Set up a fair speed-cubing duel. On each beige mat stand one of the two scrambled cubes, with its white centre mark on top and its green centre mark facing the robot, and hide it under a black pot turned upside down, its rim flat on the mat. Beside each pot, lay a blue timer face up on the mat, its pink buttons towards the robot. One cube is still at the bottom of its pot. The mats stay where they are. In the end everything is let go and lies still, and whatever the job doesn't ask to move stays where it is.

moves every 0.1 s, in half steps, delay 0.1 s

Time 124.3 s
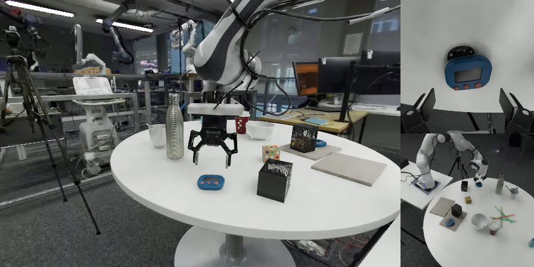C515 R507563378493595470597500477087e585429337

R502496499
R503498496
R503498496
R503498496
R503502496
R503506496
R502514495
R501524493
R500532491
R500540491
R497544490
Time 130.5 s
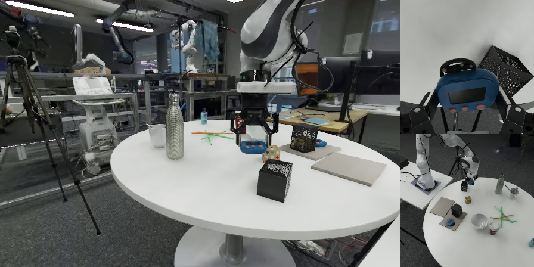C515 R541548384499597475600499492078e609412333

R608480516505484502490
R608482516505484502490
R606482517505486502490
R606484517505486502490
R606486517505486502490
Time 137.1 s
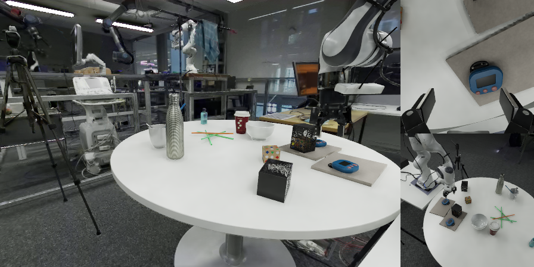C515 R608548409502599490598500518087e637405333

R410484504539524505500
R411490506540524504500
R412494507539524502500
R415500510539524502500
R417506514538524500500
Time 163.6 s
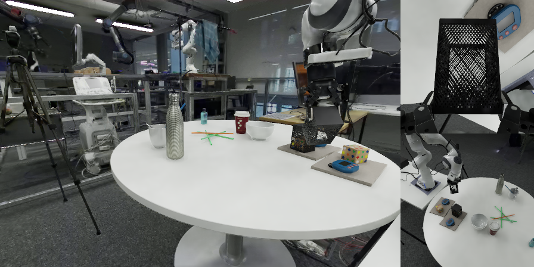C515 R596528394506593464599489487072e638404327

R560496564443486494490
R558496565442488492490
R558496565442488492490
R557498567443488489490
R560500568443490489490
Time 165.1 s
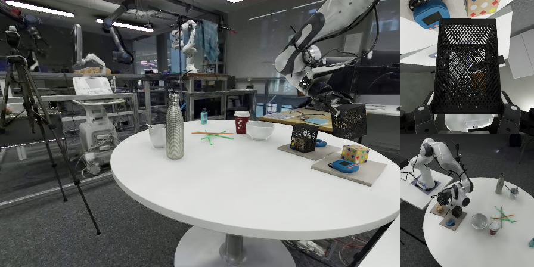C515 R630526418527544414596477518072e618436377

R517506525477496490490e491578548
R513508520480496492490
R512510519482496491490
R511510517485498492490
R511508517484498490490
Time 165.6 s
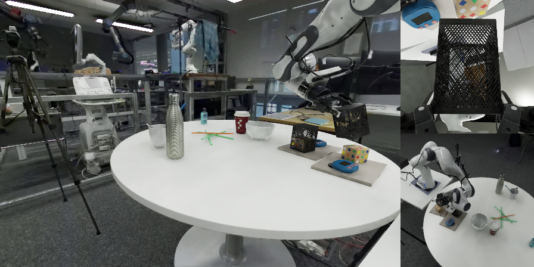C515 R634527421530537412595476522072e617444382

R509506513485498492490
R509506513485498492490
R508508512486498494490
R505506509487498493490
R501506506488500495490
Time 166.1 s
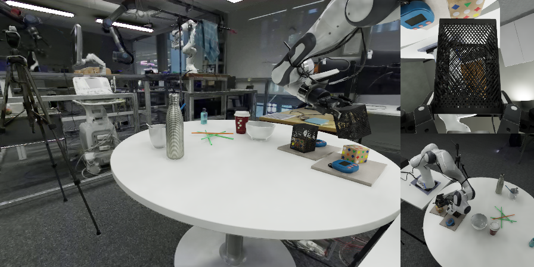C515 R636528423531532411594475524072e617449385

R498504505491500496490
R497502504491500496490
R496500502491500496490
R498500501491500496490
R498504501494500497490
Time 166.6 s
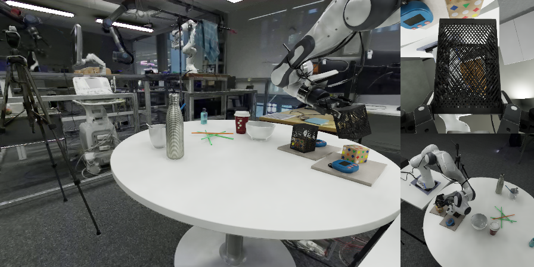C515 R636528423532530410594475524072e617451386

R499506503
R499504503
hold
hold
R497496499
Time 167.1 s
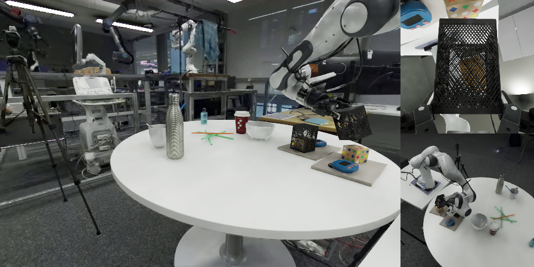C515 R636529424532528409593474525072e617454388

R499496498
R498498496
R500498496
R500498496
R499502494
R498506492
R500516491
R500526491
R500534491
R501544493
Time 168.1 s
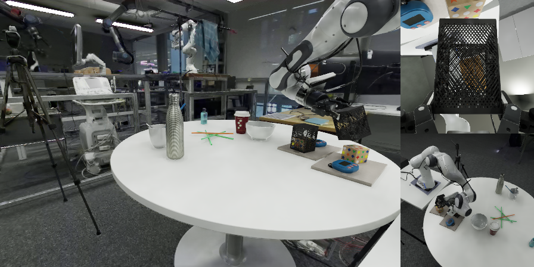C515 R636529423532527409593475526072e617454388

R507544492
R512544489
R518538486504500503490
R523534484505500506490
R524532481511500512490
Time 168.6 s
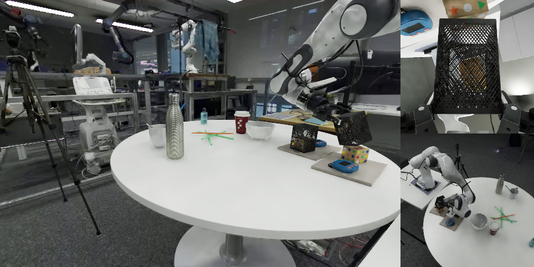C515 R637534422532527409593475526072e618455388

R525530478515500519490
R524524476517500525490
R522520473519502528490
R517518471520504530490
R514518470520504530490
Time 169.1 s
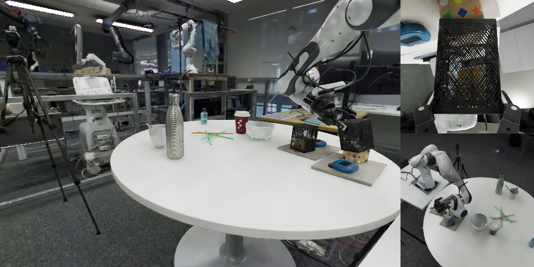C515 R643540421530538412595484526072e620449386

R509522469518506527490
R503528471517506525490
R500532473516506523490
R497532477514506522490
R493526479511506517490
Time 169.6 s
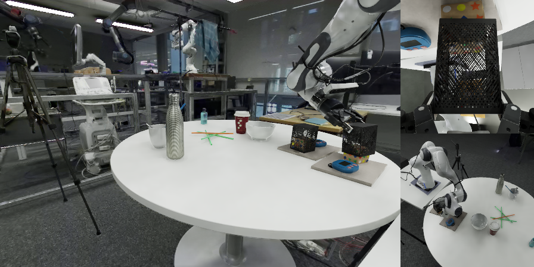C515 R646544419524548416597494525072e624441383

R491524482509506513490
R491524487508506512490
R490524489508506512490
R490524489507506510490
R491522491506506508490
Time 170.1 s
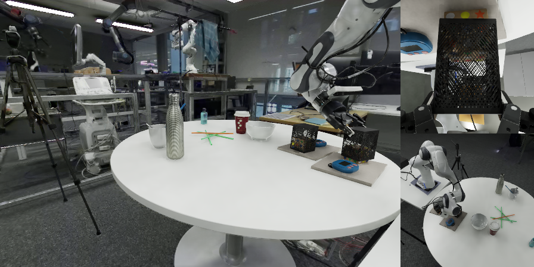C515 R646547418522550416597498524072e625440382

R491518491505506506490
R490514494505506506490
R490512494505506506490
R491512496505506506490
R493510495505506506490
R493510495505506504490
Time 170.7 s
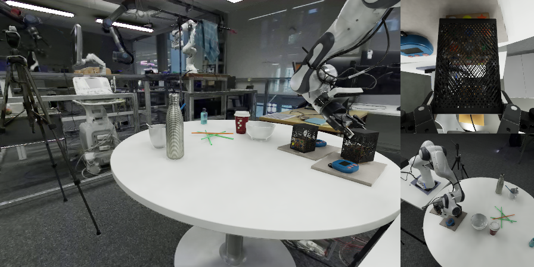C515 R646549417521551417597499524072e625440382

R495506494505504504490
R497502495
R498498496
R499496498
hold
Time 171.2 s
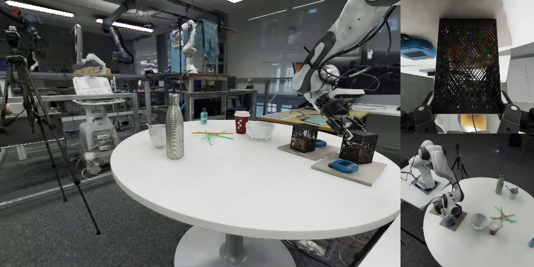C515 R645550417518553417598501522072e625439381

hold
hold
hold
hold
R501502502499500498516
R501502502499500498516
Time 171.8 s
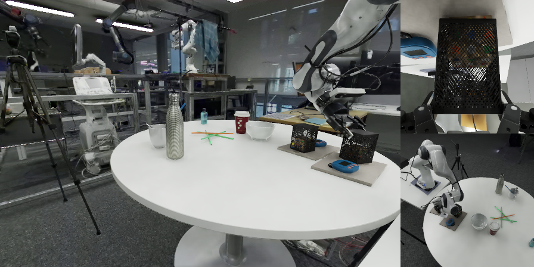C515 R645549416518553417598501522072e625438381

R500498504499500498516
R499494507499500498511
R496484513502498499500
R495472521
R492452533503500501500
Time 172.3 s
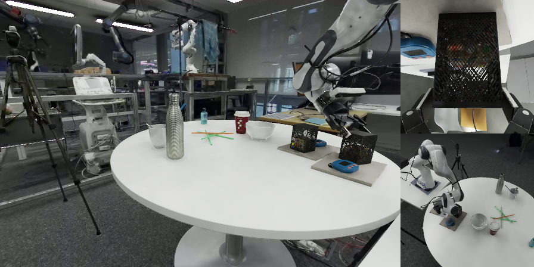C515 R645548417519554418597500522087e625438381

R491436543504500500500
R491418543
R493408542503500501500
R492402533
R495398525
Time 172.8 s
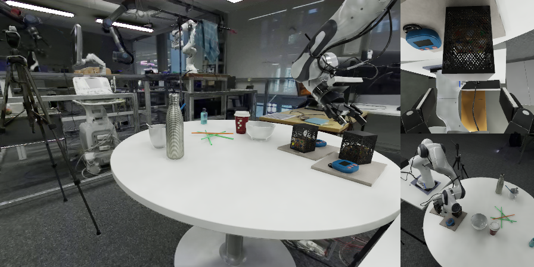C515 R643536424518557420598500522087e626435379

R498402519
R501406515
R504420512
R506432511495496496500
R506448508495496496500
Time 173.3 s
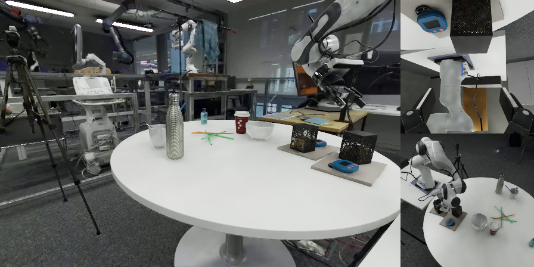C515 R642522426516558420598502521087e627431376

R508462507495496496500
R510474506497496495500
R512482505497496495500
R513486503496496493500
R513486503496496493500
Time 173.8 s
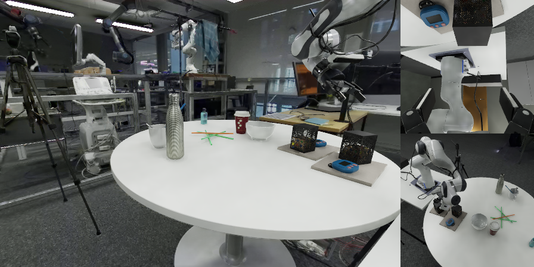C515 R641518427516558420598502521087e627431375

R511486503495496494500
R511486503495496494500
R509490504497496495500
R505496506
R502502504
R499504503
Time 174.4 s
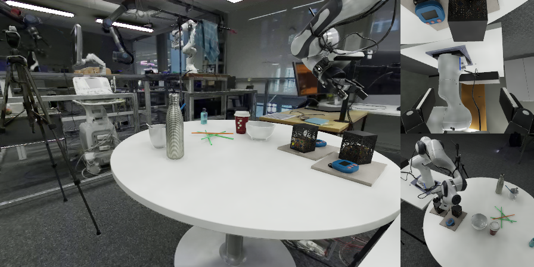C515 R643516427519557420597500522087e627431375

R499506503
R499506503
R501504502
hold
hold
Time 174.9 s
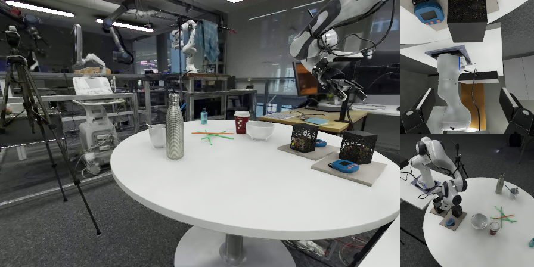C515 R643517427519556420597499523087e627431376

hold
hold
hold
hold
hold
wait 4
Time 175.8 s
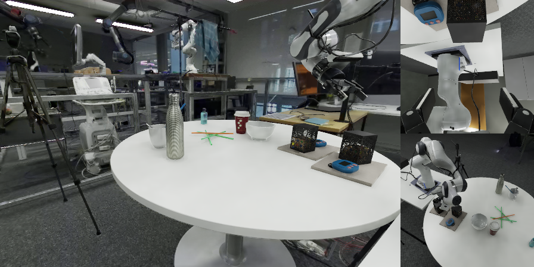C515 R643516427519556420597500523087e627432376

hold
hold
hold
hold
hold
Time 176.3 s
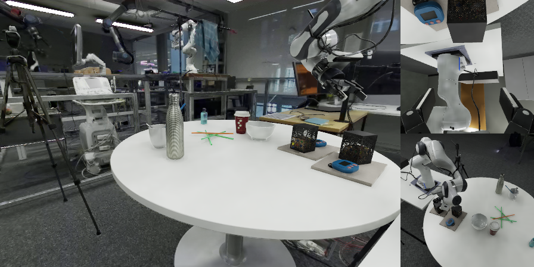C515 R643516427519556420597500523087e627432376

hold
hold
hold
hold
hold
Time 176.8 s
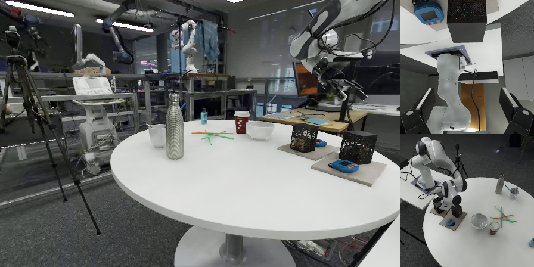C515 R643516427519556420597500523087e627432376

done
